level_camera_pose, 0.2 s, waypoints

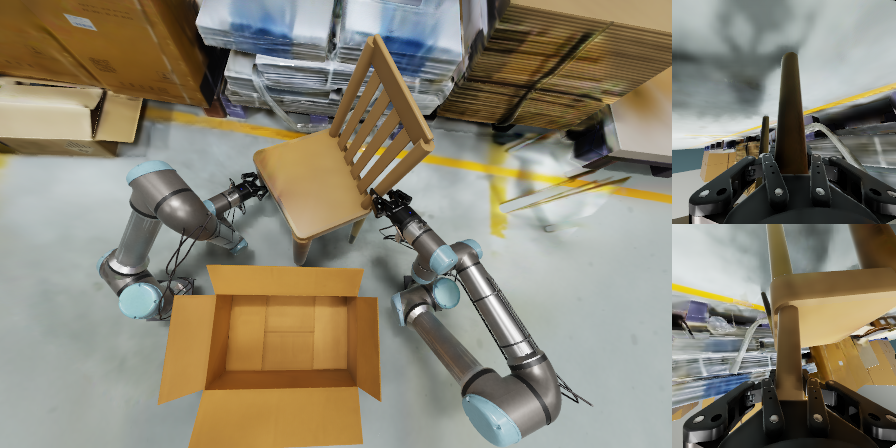R 230 802 334, -47 36 81, -88 -16 -44, 42. L -182 1153 509, 68 35 64, -66 -8 75, 47. Camera 1330, 11 96 26, 99 -11 0
R558701334453536581412484456042 L455788377568535564434492575047

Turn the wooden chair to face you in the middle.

R558701334452535580412484455003 L454789377568534565433492574007
